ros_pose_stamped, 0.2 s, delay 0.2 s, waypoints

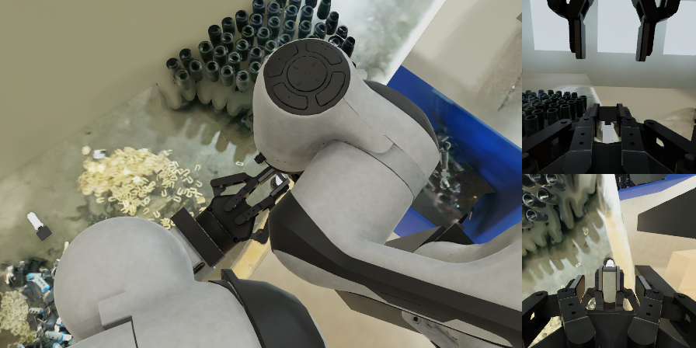R 310 -126 185, 1 0 -100, -100 0 -1, 58. L 311 -107 109, 1 -100 1, -100 -1 3, 20. Camera 210 5 892, 15 -13 -98, -65 -76 0
right_pose: {position: {x: 0.3103, y: -0.1257, z: 0.1854}, orientation: {x: -0.706, y: 0.708, z: -0.002, w: 0.002}}
right_gripper: {position: 0.0582}
left_pose: {position: {x: 0.3111, y: -0.1069, z: 0.1093}, orientation: {x: 0.506, y: -0.489, z: 0.498, w: 0.507}}
left_gripper: {position: 0.0201}

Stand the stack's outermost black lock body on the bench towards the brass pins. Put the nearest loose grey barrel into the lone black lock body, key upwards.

right_pose: {position: {x: 0.3137, y: -0.1244, z: 0.1840}, orientation: {x: -0.705, y: 0.709, z: 0.000, w: 0.001}}
right_gripper: {position: 0.0581}
left_pose: {position: {x: 0.3117, y: -0.1044, z: 0.1126}, orientation: {x: 0.506, y: -0.491, z: 0.499, w: 0.504}}
left_gripper: {position: 0.0000}
